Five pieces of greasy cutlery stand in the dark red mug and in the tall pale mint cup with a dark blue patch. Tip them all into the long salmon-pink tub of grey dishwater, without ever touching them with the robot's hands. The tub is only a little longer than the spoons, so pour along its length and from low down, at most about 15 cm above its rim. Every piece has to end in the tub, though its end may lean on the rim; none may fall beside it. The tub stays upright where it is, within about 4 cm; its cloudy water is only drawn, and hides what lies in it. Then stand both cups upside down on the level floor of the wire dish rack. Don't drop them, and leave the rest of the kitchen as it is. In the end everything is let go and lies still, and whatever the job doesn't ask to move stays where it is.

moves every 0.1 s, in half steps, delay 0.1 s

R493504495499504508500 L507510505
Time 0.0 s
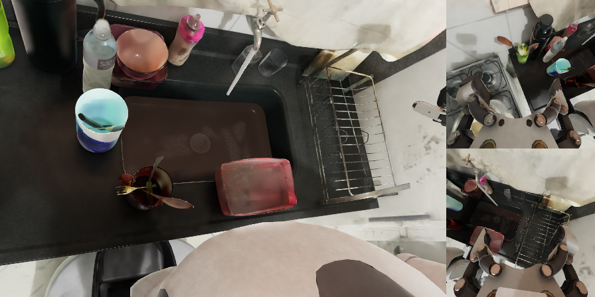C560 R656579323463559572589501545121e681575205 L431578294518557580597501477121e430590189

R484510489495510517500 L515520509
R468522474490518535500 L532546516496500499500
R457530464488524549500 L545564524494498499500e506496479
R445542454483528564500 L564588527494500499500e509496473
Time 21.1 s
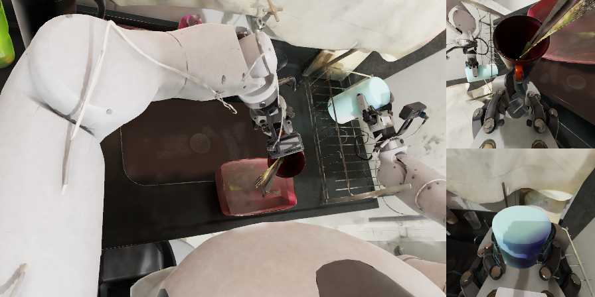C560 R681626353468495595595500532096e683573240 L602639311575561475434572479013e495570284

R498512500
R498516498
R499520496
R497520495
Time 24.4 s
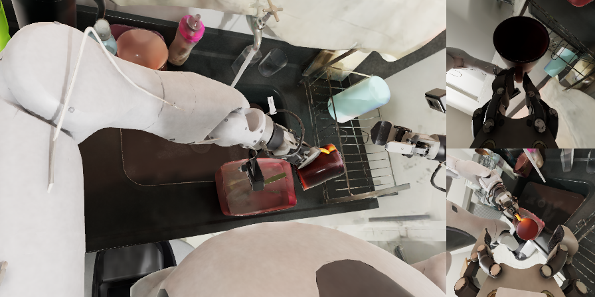C560 R639602304418551524555562556119e682559210 L616621297597517483506552585013e488574283

R492500497 L492460501503498494490
L494480499e498476502
L496494501e504482503
L498506500
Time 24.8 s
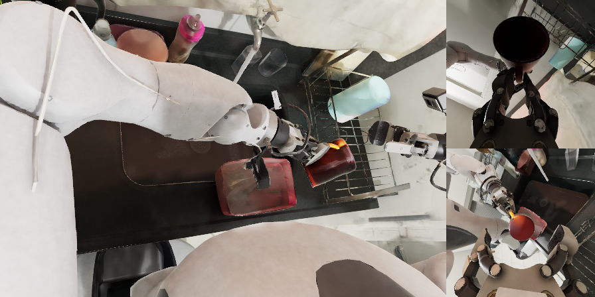C560 R638602304417551522554563556119e682560211 L614614297598514484507550586013e485569283

L500504498
hold
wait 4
L493496505499500496490
L486492510495502491490
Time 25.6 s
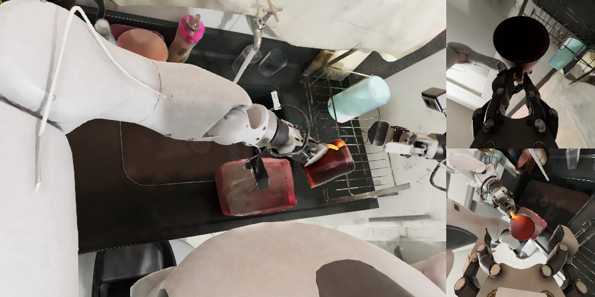C560 R638602304417551522554563556119e682560211 L614614297598513484507550586013e485569283

R487506496500498502500 L474488522488502486490
R475510492497496504500 L466486531485500483490
R452524486495494503500 L473488528488498488490e490506498
R436534485493494505500 L482492519491500490490e498498500
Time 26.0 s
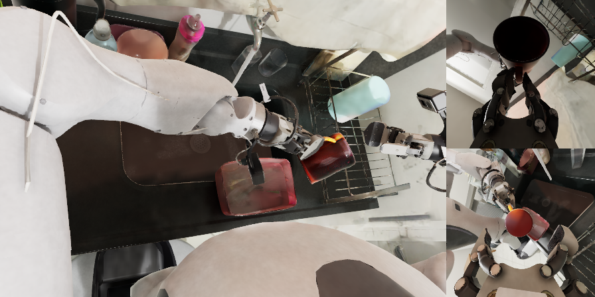C560 R634603303416550520552564556119e682560211 L609612300598502481514555582013e483572283

R432542482493494505500 L491498507
R438544485495496503500 L497502504
R455532488
R471520491
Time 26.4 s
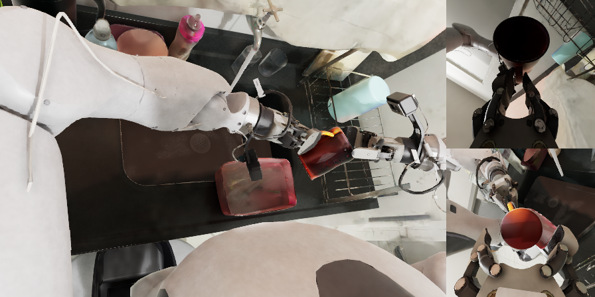C560 R622611300414549516549567556119e683560213 L608611302598499481516557581013e483571283

R488510498500500500460
R496504497500500500460
R500502500500500500460
R498500500500498502460
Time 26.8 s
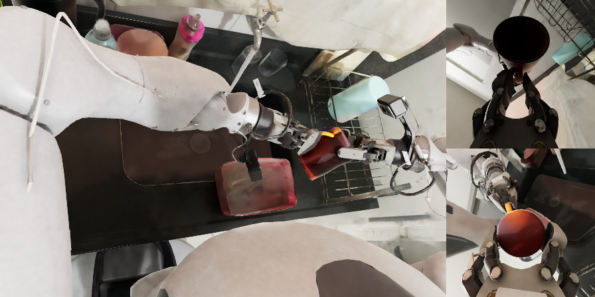C560 R620613300414549516549567555090e683560213 L608611302598499481517557581013e483571283

R496498499500498502460
R496498497500500502460
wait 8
L500500502500498500533
L500500502500498500533
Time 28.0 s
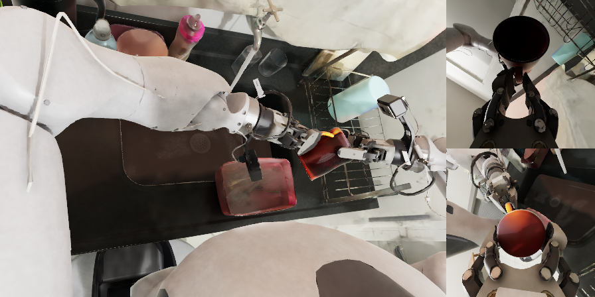C560 R620613300414549515549568555090e683560213 L608611302598499481516557581016e483571283

L500500500500500500526
R504502503 L500500498500500500508
R504502503
R504500503
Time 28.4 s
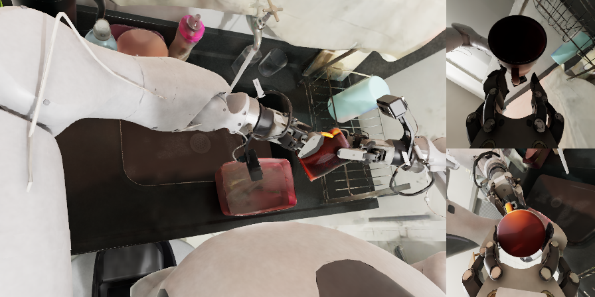C560 R619613299414548515548568555090e683560213 L608611302598499482516557581044e483571283

hold
hold
L487500502
L475498504
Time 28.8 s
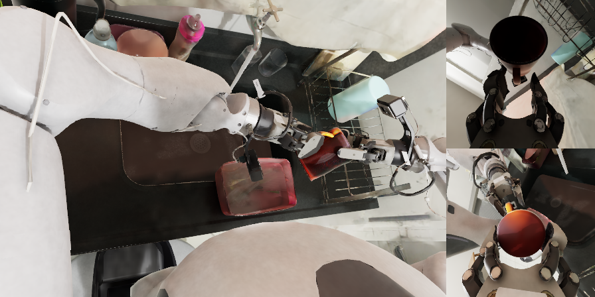C560 R619613299414548515548568555090e683560213 L607611302598499482516557581045e482571283

R508490501503500496490 L447494503
R516480503503502494490 L425490499
R549478510509506485490 L410482493
R579484515514510476490 L405472484
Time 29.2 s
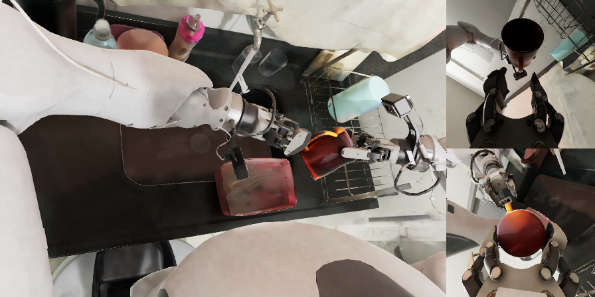C560 R622611300416551516550566556090e682560212 L596609302598499482516557581045e472568281

R612488521520516465490 L406464478
R630490522523518461490 L411462475
R640488522519520461490 L427466473e422484456
R639488520515520462490 L441472478e434494458
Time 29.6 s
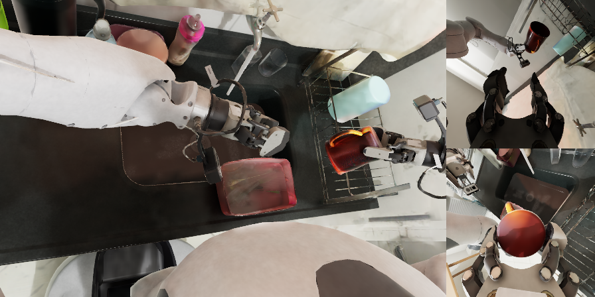C560 R644609303433567531570543557090e681558205 L578603297598499482515557581045e456562274

R639498518513518462490e495514481 L460476485
R637510517513516462490e498520487 L476486488
R627532518512516464490 L489492494
R619552514510516467490 L496498497
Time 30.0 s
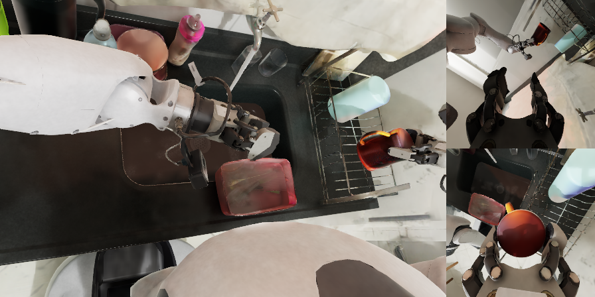C560 R672611307459580544585515551090e680560202 L571599294598499482515557581045e448561269

R582578506506510479490 Le495512495
R550596504504506489490 Le495514495
R516592501
R504576499
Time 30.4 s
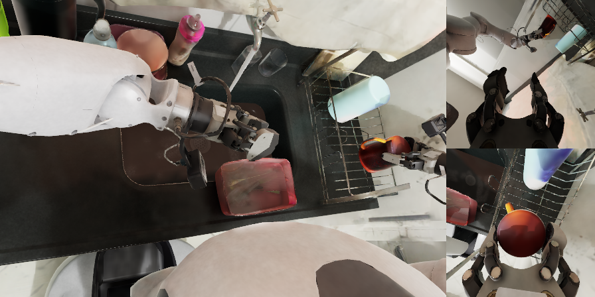C560 R688627309474582550589500546090e680563202 L570598294598499482516557581045e447562268

R500550500
R500534500
R500516502
R500506502
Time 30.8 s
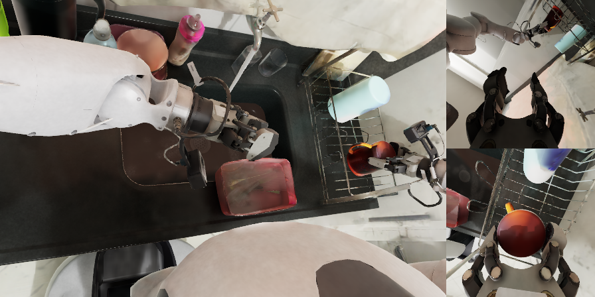C560 R688636308474583550589501546090e680565203 L570598294598499482515557581045e447562268

hold
hold
R500504502
R500508502
R500508500
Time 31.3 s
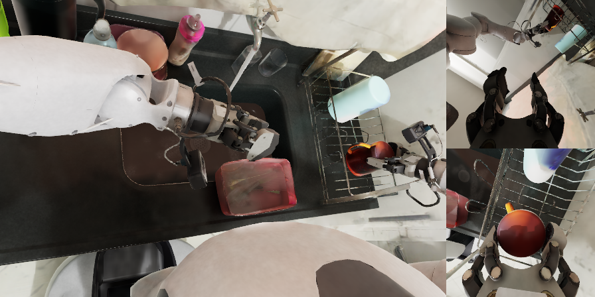C560 R688637309474582550589500546090e681565203 L570598294598499482516557581045e447562268

R500508500
R500508500
R500506500
R500508502
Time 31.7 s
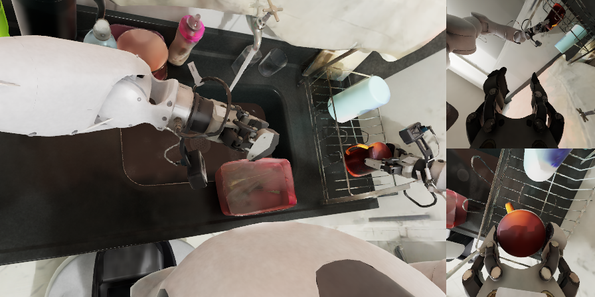C560 R688639309474583550589501546090e681565204 L570598294598499482516557581045e447562268

R500510502
R500508500
R500500500
hold
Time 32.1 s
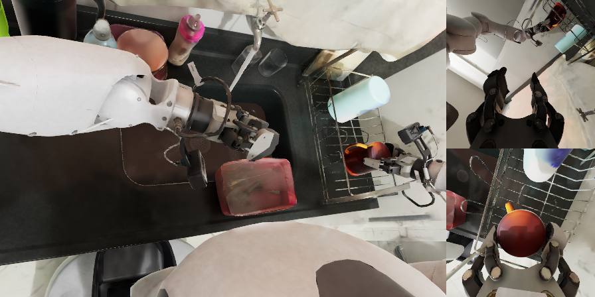C560 R688639309474582551589500546090e681565204 L570598294598499482516557581045e447562268

hold
hold
R500500500502500500531
R500500500502500500531
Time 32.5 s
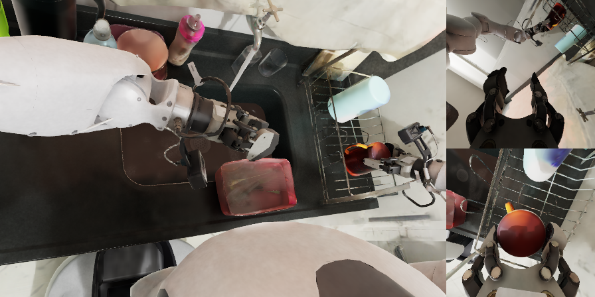C560 R688639309474582550589500546091e681565204 L570598294598499482516557581045e447562268

R500502500500500500526
R500500498500500500509
hold
hold
